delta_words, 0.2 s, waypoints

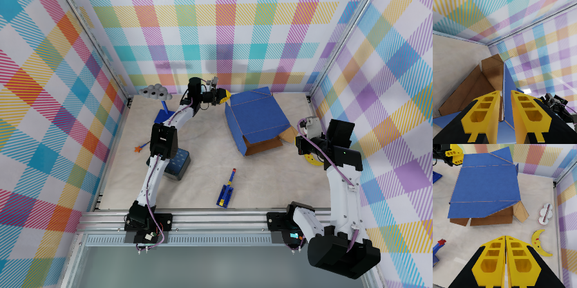R 322 625 388, -18 68 71, 97 0 25, 0. L 50 682 687, 98 8 16, 13 -93 -34, 17. Camera 850, -1 86 51, 100 2 0

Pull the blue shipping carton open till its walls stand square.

R right 0 tipaway 0 L right 6 down 5 away 1 tipnear 1 ccw 1 open 1
